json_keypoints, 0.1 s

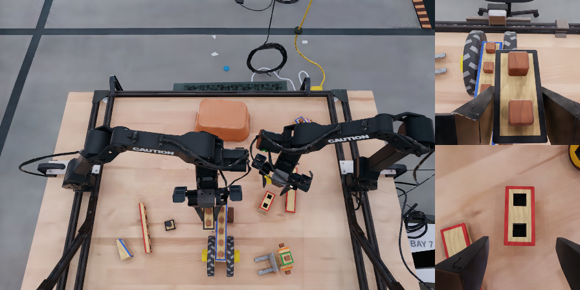R -33 -169 86, -44 24 -86, 46 89 1, 53. L -141 30 181, -70 -3 -71, -2 100 -2, 31. Camera -298 -4 1021, 41 1 -91, 0 -100 -1
{"right": {"points": [19.9, -197.0, 189.9, -50.3, -201.4, 86.0, -16.6, -136.1, 86.5]}, "left": {"points": [-57.0, 33.7, 267.0, -141.6, 56.2, 180.9, -140.5, 4.8, 181.7]}}

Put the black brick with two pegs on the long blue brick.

{"right": {"points": [19.9, -197.3, 190.1, -50.4, -201.5, 86.1, -16.6, -136.0, 86.8]}, "left": {"points": [-83.7, 0.2, 270.1, -167.7, 9.6, 184.4, -168.0, -10.4, 184.7]}}
